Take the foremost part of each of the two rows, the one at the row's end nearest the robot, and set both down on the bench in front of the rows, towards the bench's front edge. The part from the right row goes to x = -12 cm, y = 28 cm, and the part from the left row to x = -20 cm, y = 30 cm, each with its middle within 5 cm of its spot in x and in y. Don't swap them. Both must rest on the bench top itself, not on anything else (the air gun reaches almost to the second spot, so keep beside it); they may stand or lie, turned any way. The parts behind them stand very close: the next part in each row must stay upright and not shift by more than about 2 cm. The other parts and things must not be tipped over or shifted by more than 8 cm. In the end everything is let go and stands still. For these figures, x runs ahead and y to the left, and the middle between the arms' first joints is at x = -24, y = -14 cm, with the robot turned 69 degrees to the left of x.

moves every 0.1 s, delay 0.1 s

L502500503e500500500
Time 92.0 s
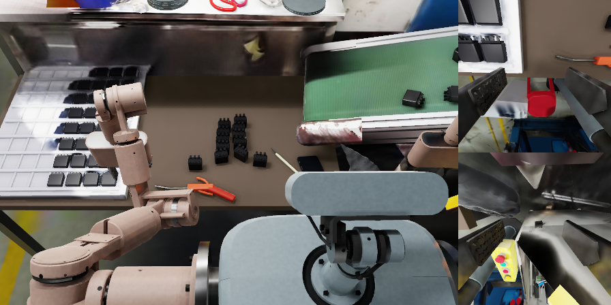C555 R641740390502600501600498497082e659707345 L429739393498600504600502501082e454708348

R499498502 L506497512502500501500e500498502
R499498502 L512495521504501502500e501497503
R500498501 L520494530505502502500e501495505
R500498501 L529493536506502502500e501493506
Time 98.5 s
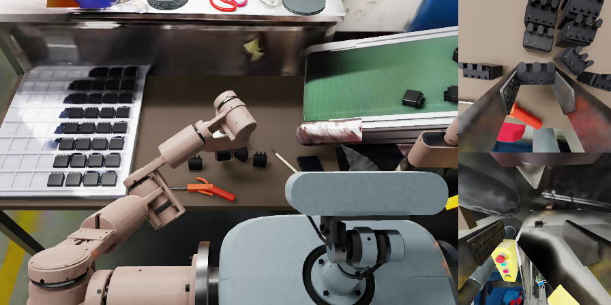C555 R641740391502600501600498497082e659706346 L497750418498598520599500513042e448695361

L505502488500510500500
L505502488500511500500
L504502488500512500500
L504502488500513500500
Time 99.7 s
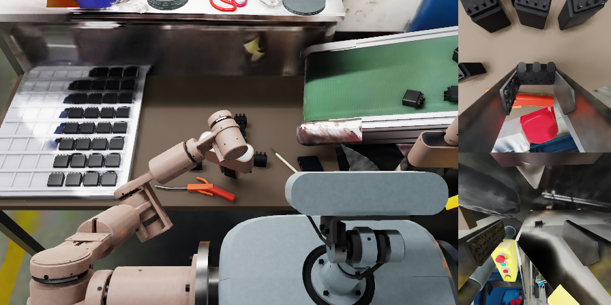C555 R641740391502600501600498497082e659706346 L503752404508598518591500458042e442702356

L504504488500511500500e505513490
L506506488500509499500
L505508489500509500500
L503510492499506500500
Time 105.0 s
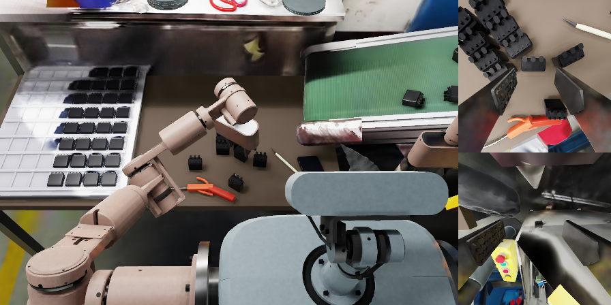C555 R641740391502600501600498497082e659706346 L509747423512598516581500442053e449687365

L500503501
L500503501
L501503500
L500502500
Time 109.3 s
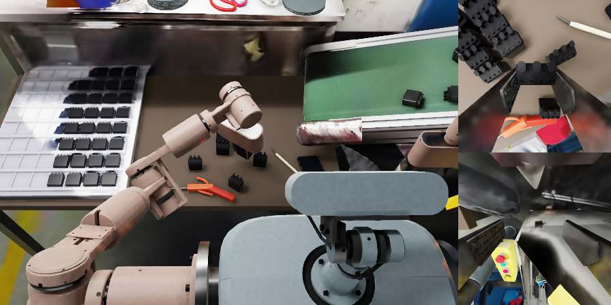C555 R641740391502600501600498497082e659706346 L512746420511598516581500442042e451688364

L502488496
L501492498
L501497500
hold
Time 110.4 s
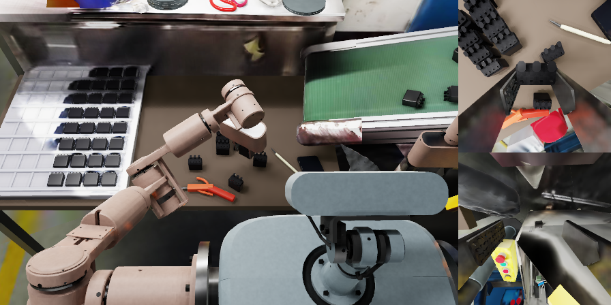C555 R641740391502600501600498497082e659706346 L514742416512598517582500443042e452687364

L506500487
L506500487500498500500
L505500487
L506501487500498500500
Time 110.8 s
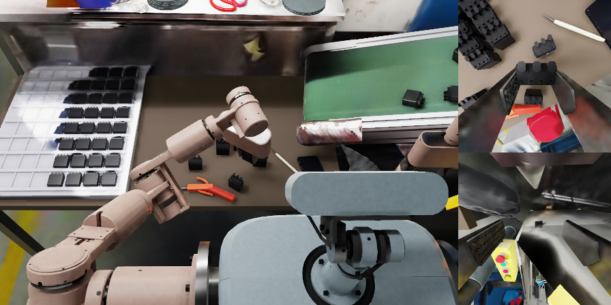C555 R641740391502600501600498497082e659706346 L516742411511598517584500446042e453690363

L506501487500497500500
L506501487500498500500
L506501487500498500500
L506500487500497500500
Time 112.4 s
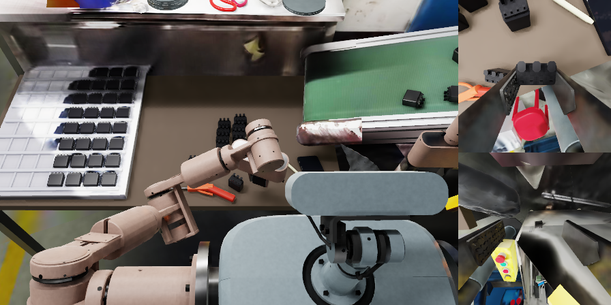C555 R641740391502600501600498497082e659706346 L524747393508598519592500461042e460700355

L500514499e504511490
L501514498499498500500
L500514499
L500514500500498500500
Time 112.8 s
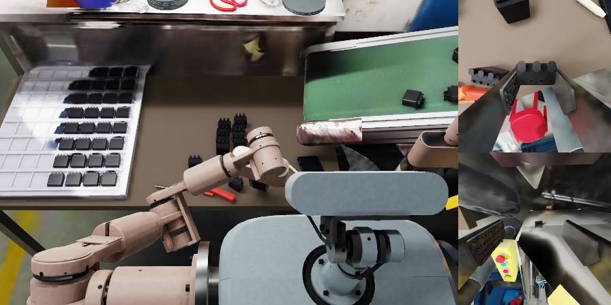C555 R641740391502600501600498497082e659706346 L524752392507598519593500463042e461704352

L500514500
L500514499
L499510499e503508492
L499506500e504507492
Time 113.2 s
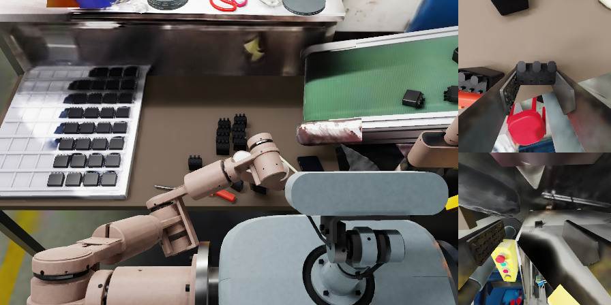C555 R641740391502600501600498497082e659706346 L525757393507598519594500465042e461706350

L500504499500499500514
L500501499500500500509
hold
hold
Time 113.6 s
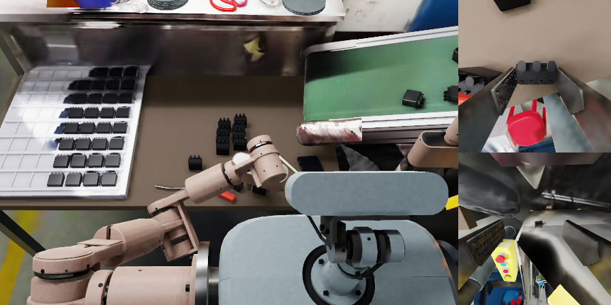C555 R641740391502600501600498497082e659706346 L524759393507598519594500465052e462708348

hold
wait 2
L500495500
L500489500
L501486500
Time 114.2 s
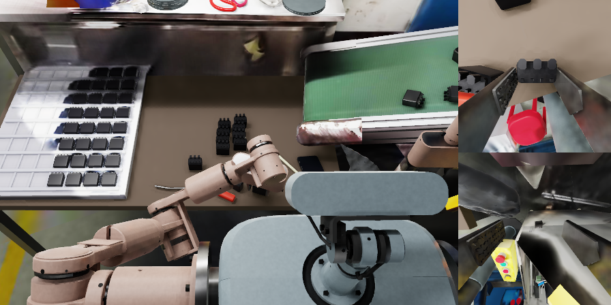C555 R641740391502600501600498497082e659706346 L524758392507598519594500465051e462707349

L501485501
L501485500
L501485500
L501486500
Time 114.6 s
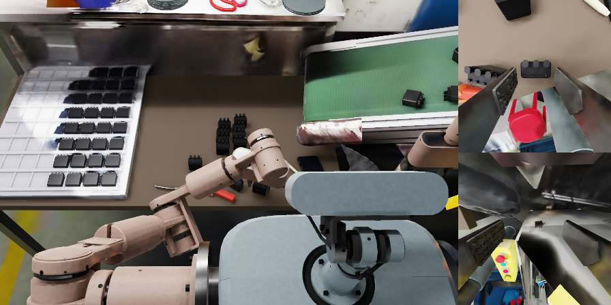C555 R641740391502600501600498497082e659706346 L524752392507598519594500465051e463705350

L500486500
L500485500500500500531
L501486501500500500531
L501486501500500500510
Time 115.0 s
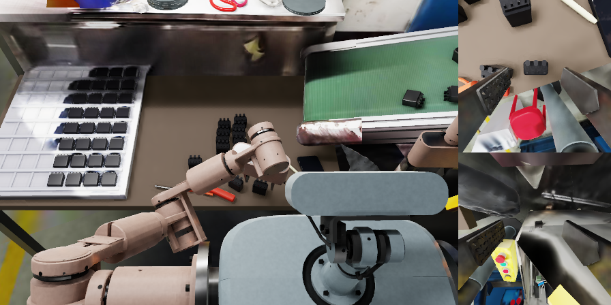C555 R641740391502600501600498497082e659706346 L524746392507598519594500465076e465702352

L500485500
L501491500e497492507
L501497500e496495505
hold
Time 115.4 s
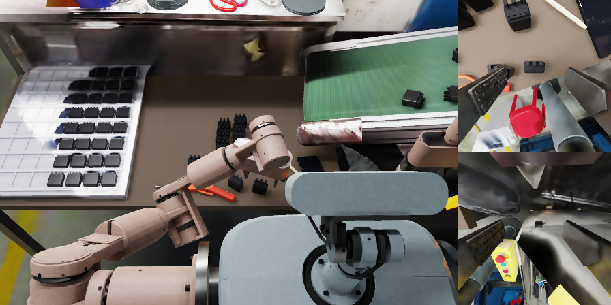C555 R641740391502600501600498497082e659706346 L525742392507598518594500465081e465700353

hold
hold
hold
hold
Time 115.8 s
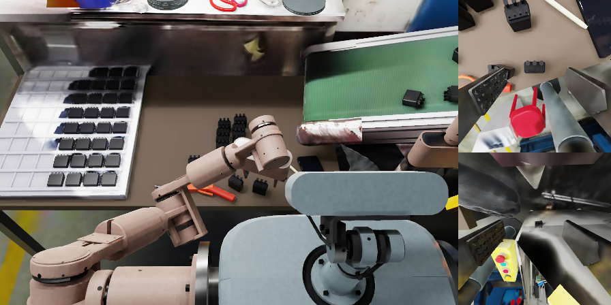C555 R641740391502600501600498497082e659706346 L524742392507598518594500465081e465699354

hold
hold
hold
hold
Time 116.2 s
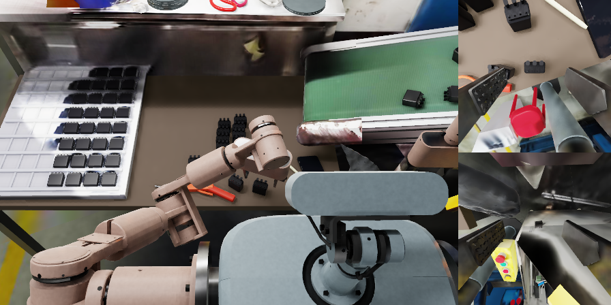C555 R641740391502600501600498497082e659706346 L524742392507598518594500465081e465699354

hold
hold
hold
hold
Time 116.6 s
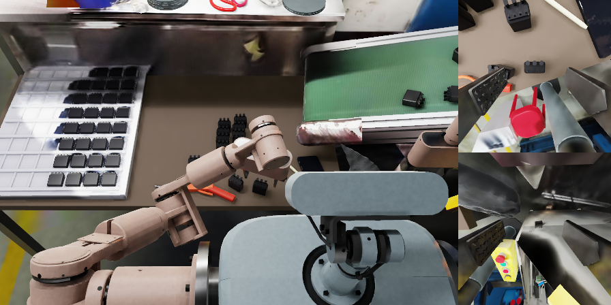C555 R641740391502600501600498497082e659706346 L524742392507598518594500465081e465699354

done
